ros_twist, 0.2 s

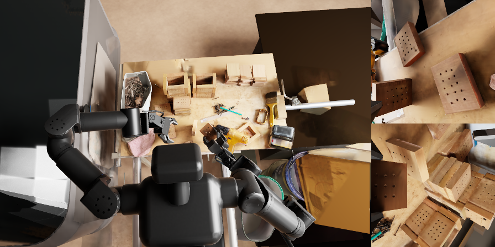R 302 -165 95, 82 33 -47, 53 -75 40, 65. L 307 22 130, -14 -55 -82, 97 -25 0, 88. Camera 1 -27 1258, 30 -1 -95, -6 -100 -1

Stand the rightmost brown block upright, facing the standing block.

right_twist: {linear: {x: 0.011, y: -0.005, z: 0.035}, angular: {x: -0.88, y: -0.91, z: 1.07}}
right_gripper: {position: 0.025}
left_twist: {linear: {x: 0.000, y: 0.000, z: 0.000}, angular: {x: 0.00, y: 0.00, z: 0.00}}
left_gripper: {position: 0.088}
